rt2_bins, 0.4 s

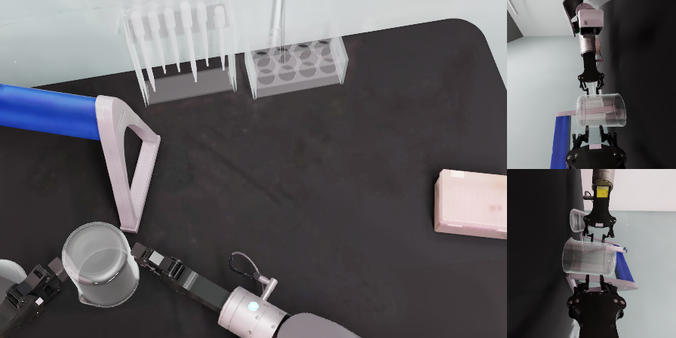R 474 103 96, 63 78 -4, 0 5 100, 26. L 468 221 102, 64 -77 -3, 0 4 -100, 26. Camera 178 -4 1002, 41 -6 -91, -15 -99 0

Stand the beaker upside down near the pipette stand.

0 129 134 115 128 122 127 158 129 134 114 128 122 127 158
